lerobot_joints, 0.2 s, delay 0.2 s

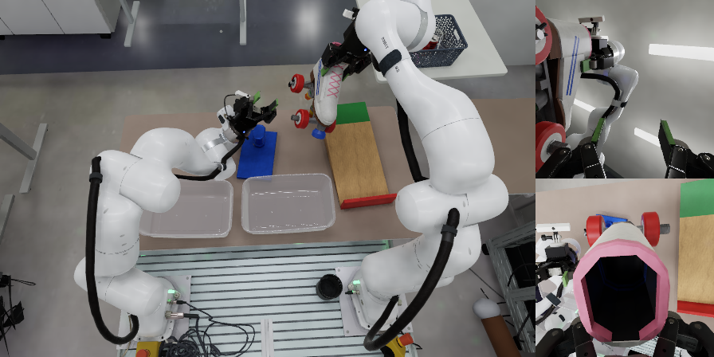R joints 1 1 7 -81 21 88 12, 549 -230 429, 3 36 -93, 2 -93 -36, 64. L joints -27 29 0 -115 -143 57 57, 513 -31 370, 0 -56 83, -1 83 56, 63. Camera -146 5 1179, 43 -3 -90, -5 -100 1
{"right_j1.pos": 1.4, "right_j2.pos": 0.8, "right_j3.pos": 7.3, "right_j4.pos": -81.4, "right_j5.pos": 20.8, "right_j6.pos": 88.0, "right_j7.pos": 11.9, "right_grip.pos": 73, "left_j1.pos": -26.6, "left_j2.pos": 29.4, "left_j3.pos": -0.3, "left_j4.pos": -115.2, "left_j5.pos": -143.0, "left_j6.pos": 57.1, "left_j7.pos": 56.7, "left_grip.pos": 72}

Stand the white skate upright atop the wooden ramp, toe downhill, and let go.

{"right_j1.pos": 0.8, "right_j2.pos": -0.2, "right_j3.pos": 6.4, "right_j4.pos": -86.6, "right_j5.pos": 15.6, "right_j6.pos": 91.8, "right_j7.pos": 7.8, "right_grip.pos": 26, "left_j1.pos": -26.5, "left_j2.pos": 29.4, "left_j3.pos": -0.3, "left_j4.pos": -115.2, "left_j5.pos": -143.0, "left_j6.pos": 57.1, "left_j7.pos": 56.7, "left_grip.pos": 73}
